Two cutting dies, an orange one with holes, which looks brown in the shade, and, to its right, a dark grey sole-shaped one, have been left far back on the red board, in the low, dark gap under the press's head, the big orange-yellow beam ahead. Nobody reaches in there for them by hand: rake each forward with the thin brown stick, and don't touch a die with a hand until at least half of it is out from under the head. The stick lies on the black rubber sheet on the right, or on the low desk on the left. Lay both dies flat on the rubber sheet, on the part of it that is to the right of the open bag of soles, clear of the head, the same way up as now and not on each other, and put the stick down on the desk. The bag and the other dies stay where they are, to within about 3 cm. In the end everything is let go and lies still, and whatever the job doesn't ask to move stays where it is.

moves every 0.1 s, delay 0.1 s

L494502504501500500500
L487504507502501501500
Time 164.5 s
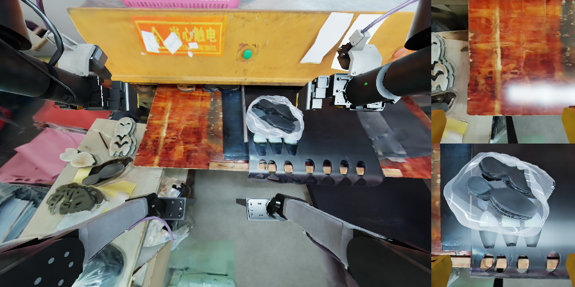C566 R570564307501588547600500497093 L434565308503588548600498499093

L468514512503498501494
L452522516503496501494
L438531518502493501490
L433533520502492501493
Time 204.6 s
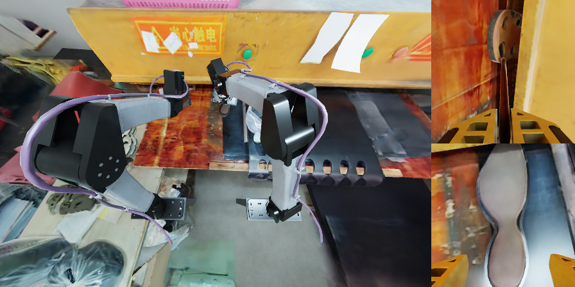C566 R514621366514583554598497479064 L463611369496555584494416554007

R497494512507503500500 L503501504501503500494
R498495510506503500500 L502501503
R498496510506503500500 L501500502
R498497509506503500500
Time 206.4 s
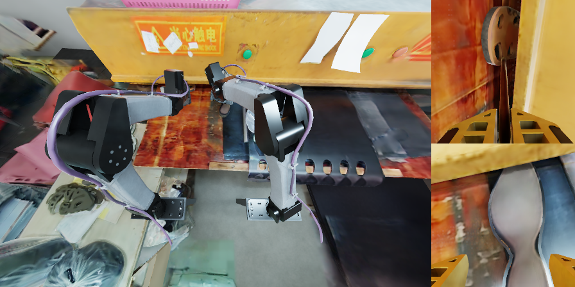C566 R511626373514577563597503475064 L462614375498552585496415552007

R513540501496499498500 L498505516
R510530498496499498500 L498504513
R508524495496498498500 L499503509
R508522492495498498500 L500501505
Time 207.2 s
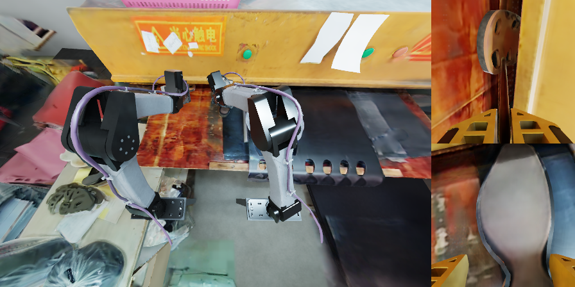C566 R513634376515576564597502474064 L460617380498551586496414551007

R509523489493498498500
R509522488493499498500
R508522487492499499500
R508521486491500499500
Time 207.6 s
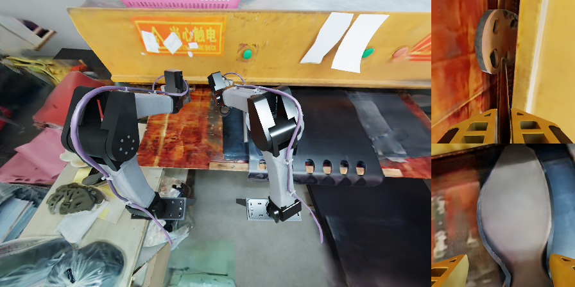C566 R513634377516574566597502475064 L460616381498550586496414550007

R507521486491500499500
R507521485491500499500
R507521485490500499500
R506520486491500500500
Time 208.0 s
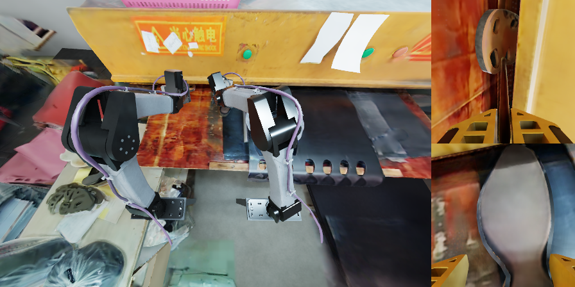C566 R513634377516573566597502475064 L461617381498550586496414550007

R506520486491500500500
R506520486491500499500
R506520486491500500500
R507520486491500500500
R506520486491500499500
R500500500500500500500
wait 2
R500502499
R502504493494500500511
R504505487490500500511
R507505483486501501514
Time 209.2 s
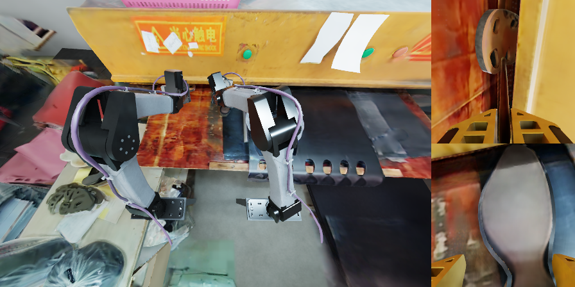C566 R513634377515574566597502476075 L461617381498550586496414550007

R509506479482502501509
R511506480480503501505
R507499488484503502500
R498487501494503504500
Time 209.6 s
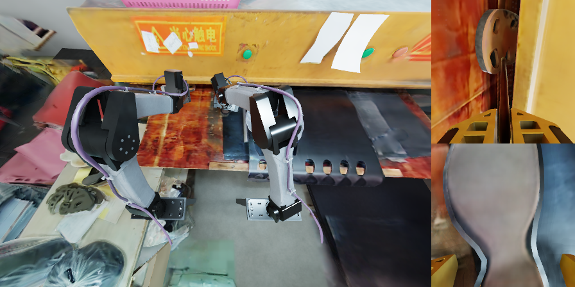C566 R518640371517585550597496474083 L461617381498550586496414550007

R496487505499502504500
R494491507502502503500
R493495509503501502500
R494498507503501502500
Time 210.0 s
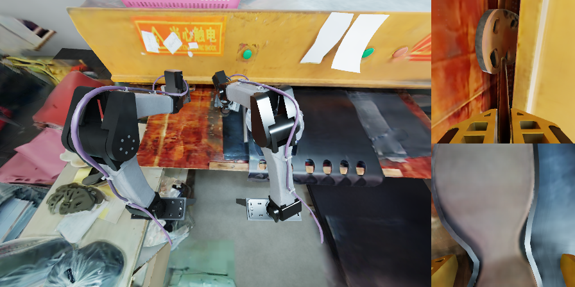C566 R518640371516587547596497473083 L461617381498550586496414550007

R494501506
R494501505
R494501505
R494501505
R494501505
R494501506
R494501505
R495501504
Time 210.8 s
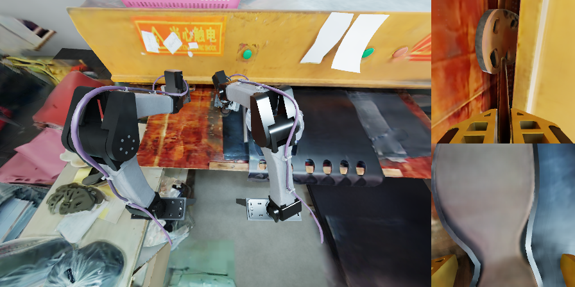C566 R518640371516586548596497473083 L461617381498550586496414550007

R495501503
R495501503
R495501502
R496501501
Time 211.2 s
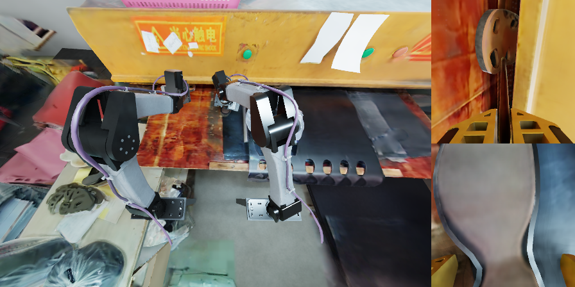C566 R518640372516586549596498472083 L461617381498550586496414550007

R497501501
R498501501
R498501501
R498501501
R498501501
R498501501
R498501501
R498501501
R498501501
R498501501
R498501501
R498501501499500500460
R499501501499500500460
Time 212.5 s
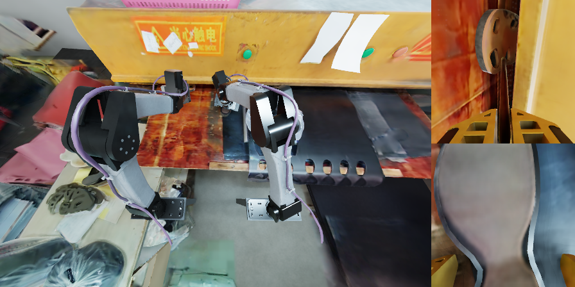C566 R518640372516586549596498471075 L461617381498550586496414550007

R498502500499500501460
R503499496497501499460
R503499496498501499460
R503499496498501499460
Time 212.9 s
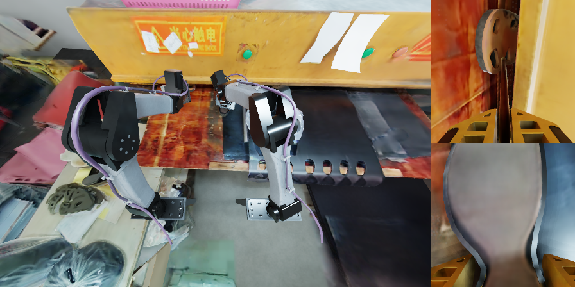C566 R516640373514585550596500472053 L461617381498550586496414550007

R503500496
R503500496
R503500496
R503500496
R503500496
R502499497
R502499497
R502499497
R502499497
R502499497
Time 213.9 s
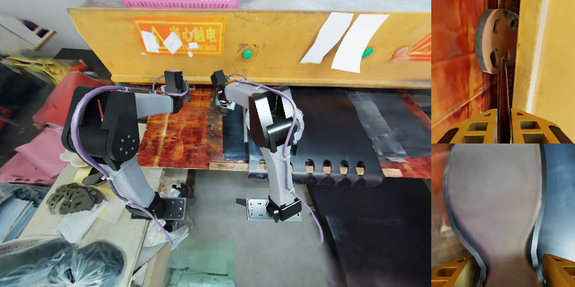C566 R516640373515585550596500472053 L461617381498550586496414550007

R502499497
R502499497
R502499498
R502499498
R502499498
hold
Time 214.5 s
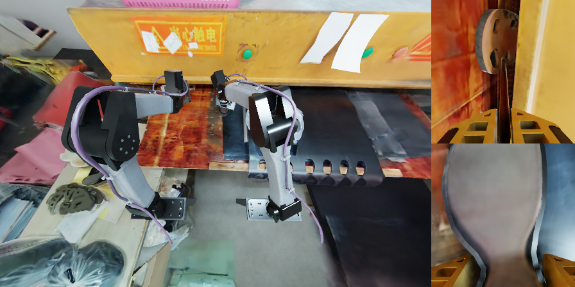C566 R516640373515586549596500472053 L461617381498550586496414550007

hold
R501496496 L499506499495500500494
R500493493499500500490 L499512497491500500494
R497485485 L500516498487500500494
R494476477499502500490 L499519498484499500494
R489472463 L499521498482499500494
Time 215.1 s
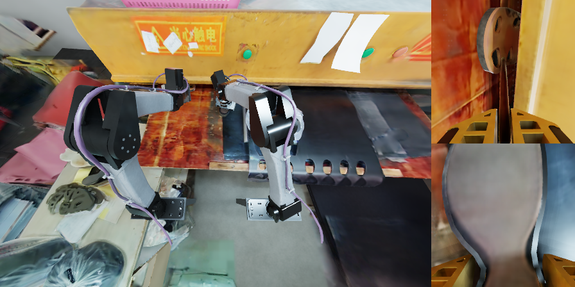C566 R517640372515586548596500471053 L461617382498554584497416554007

R486468456502502500490 L498521497482499499494
R480464447503500500490 L497521497482499499494
R476460445505499500490 L495521497482498499494
R480447451507498500490 L494517499486498499494
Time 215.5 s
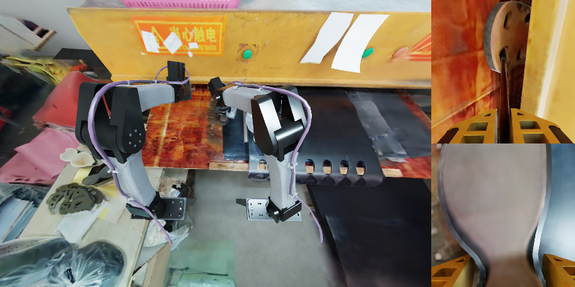C566 R515640354518590539595495469053 L462620385499563578497422563007

R486436458508498499490 L494514499489498499494
R494415471510499500490 L495515494491498499494
R499397481513499501490 L495517492491497499494
R500383490516499503490 L495518486489497499494
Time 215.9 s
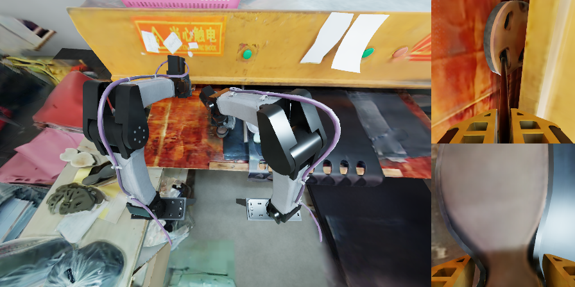C566 R513630333522593529595486474053 L462620387500567574497426567007

R499376494518498504490 L495519481486496499494
R503381499520496506490 L496518476483496499494
R510391498520495507490 L497518470480495500494
R528409497519494506490 L498517465477497501494
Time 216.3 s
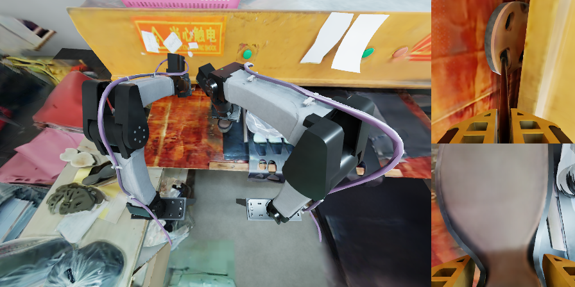C566 R514607328519593532596489474053 L462619386499569573495428569007

R540422499519492506490 L499516462476498502494
R558436502519492506490 L499516458475500504495
R569448500518491504490 L500516454474502505495
R571457500518490503490 L503516449473505507494
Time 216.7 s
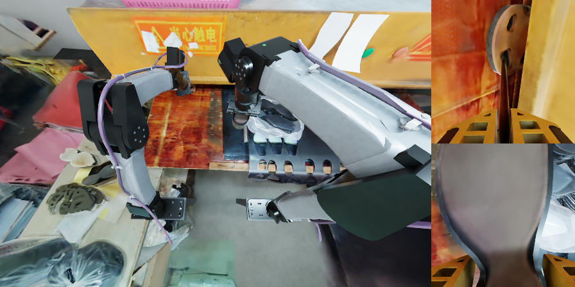C566 R530593323515593533597493476053 L462617384498575566495434575007

R568460504519488503490 L505515444472507509494
R567462508521487503490 L507513440472509509495
R567463514523486502490 L507511437472510509495
R568465519525486500490 L507508434473509509494
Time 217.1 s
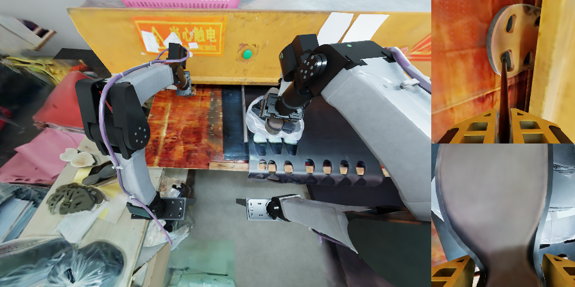C566 R557591315511595529597496475053 L464616379498581559501441581007

R569466523527486497490 L508507431473509508495
R572469527527486495490 L509507427474509508494
R575471529527486492490 L509506425475509507494
R579476532526487490490 L508506424476508506494
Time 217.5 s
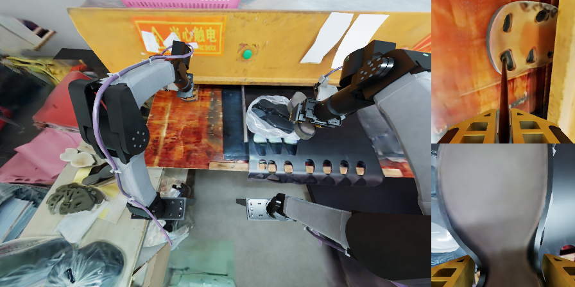C566 R581592311505595530596503474053 L467615370498587550510451586007

R583482535524487489490 L506506425478507506494
R586483537524488487490 L505506426480507506495
R590478539525488485490 L505505426481507506494
R592475538525488483490 L505505425482507506494
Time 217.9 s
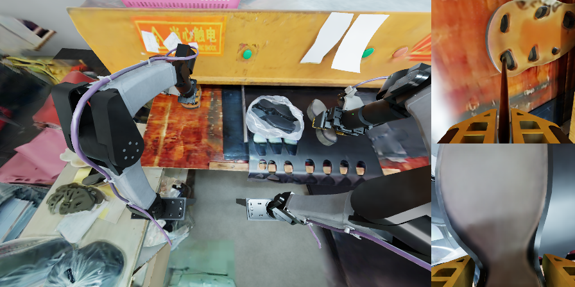C566 R605601309499595530596510473053 L471614358498590543516458589007

R594475537523489483490 L504504426484507506494
R595477534521490483490 L502504424485507506495
R595478532520490483490 L501504424487506506494
R587482530519491482490 L500503426488506506494
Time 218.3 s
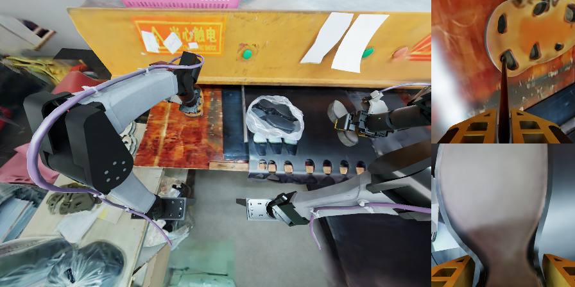C566 R632606312498594535596511473053 L476613343499592538524463590007

R580486527518491482490 L500503428489505506494
R567495526516492482490 L498503434489504506494
R563500528516492481490 L496503439490503506494
R555508528516493481490 L492504448490501506494
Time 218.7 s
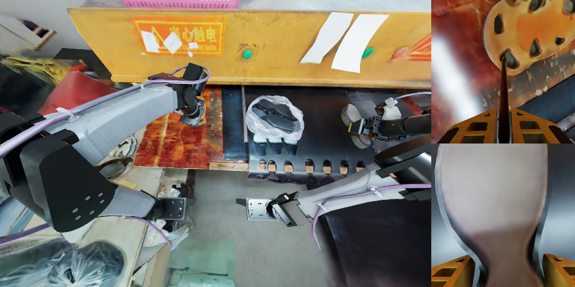C566 R652616312499593537596511474053 L480612329500593536532466588007

R553511529517493480490 L489505454490500506494
R549506529517494480490 L485502459489499507494
R544503528517494481490 L483498460488498507494
R536498526515494482490 L483487457488498508494
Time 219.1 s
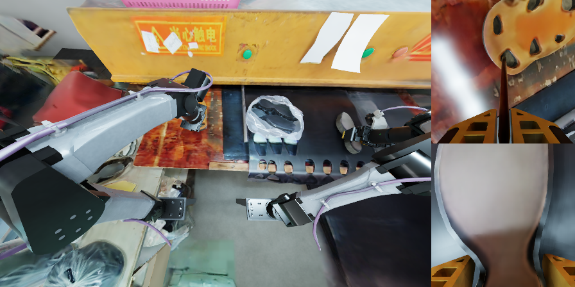C566 R660630313499592539596511475053 L481612323501594535535467588007

R528502522512495484490 L483475455488498508494
R521502518509496487490 L485461457491498507494
R518505517508496488490 L485452462495497506494
R518505516508496488490 L481455466501497505494
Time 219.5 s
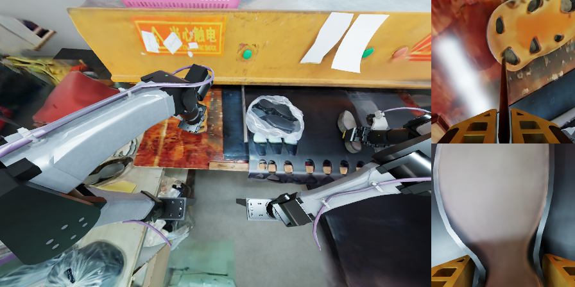C566 R663631314501590543597510476053 L481605318499595531536472589007

R518505516507496488490 L476460471505497506495
R518505516507496488490 L474472473506497506494
R518504516507496488490 L475480476505497506495
R518505516507496488490 L479490479501497506494
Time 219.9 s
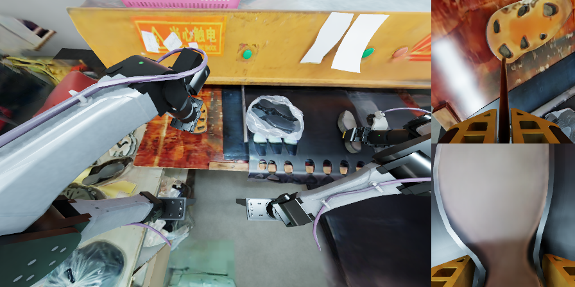C566 R663631314501590544597510476053 L480593314500592538536464586007

R518505516507496488490 L481499481498497507495
R518505516507496488516 L482504483497497507495
R518505516506496488516 L483504484497497507495
R518505516506496487515 L484504484497497507494
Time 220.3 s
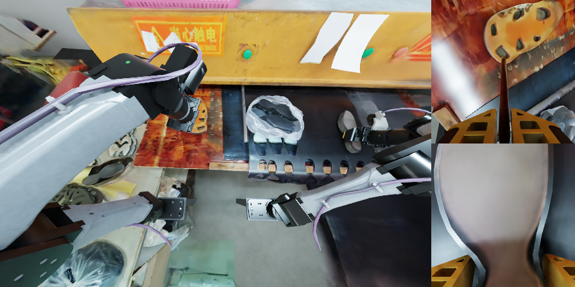C566 R663631315501589545597511476067 L479591313500591541536462585007

R500500500500500500500 L500500500500500500494
R500500500 L500500500500500500494
hold
R502500501
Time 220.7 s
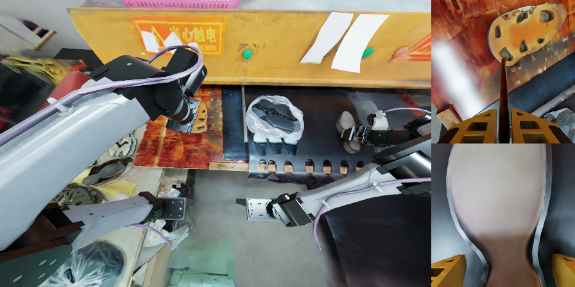C566 R662631315500589545596512476068 L478591312498592540536463586007

R504500503
R504500503501499497500
R504500503501499497500
R502497501501499498500 L493499503501504501494
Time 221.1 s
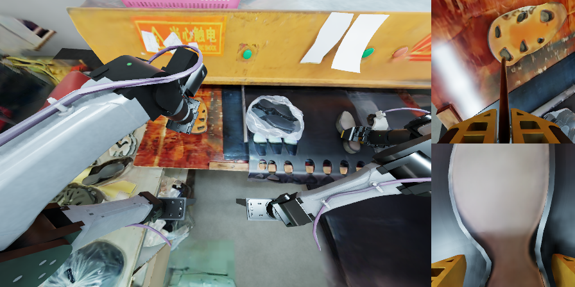C566 R662631314499590544596513476068 L478591312498592540536463586007

R499493500500499500500 L486499505501508503494
R498481499499499501508 L466499509502512506494
R497469498499499501508 L447499511502515508494
R497455499500499499506 L431498513503516510494
